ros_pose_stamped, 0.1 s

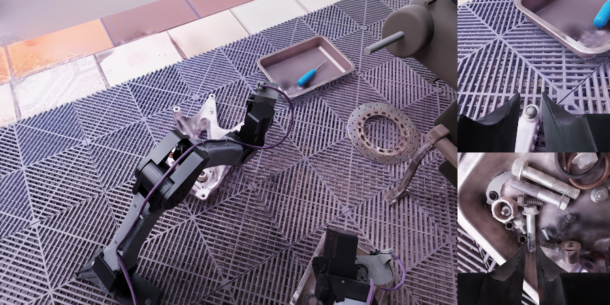R 291 -181 30, 48 -20 -86, -70 -67 -23, 11. L 629 185 78, 93 33 -18, 32 -94 -9, 23. Camera 76 -23 804, 43 25 -87, 50 -86 0
right_pose: {position: {x: 0.2910, y: -0.1810, z: 0.0299}, orientation: {x: -0.875, y: 0.404, z: -0.266, w: 0.011}}
right_gripper: {position: 0.0112}
left_pose: {position: {x: 0.6289, y: 0.1854, z: 0.0781}, orientation: {x: -0.762, y: -0.098, z: -0.624, w: 0.139}}
left_gripper: {position: 0.0230}

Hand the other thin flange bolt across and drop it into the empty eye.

right_pose: {position: {x: 0.2898, y: -0.1793, z: 0.0230}, orientation: {x: -0.878, y: 0.403, z: -0.257, w: 0.005}}
right_gripper: {position: 0.0107}
left_pose: {position: {x: 0.6289, y: 0.1854, z: 0.0781}, orientation: {x: -0.763, y: -0.097, z: -0.625, w: 0.138}}
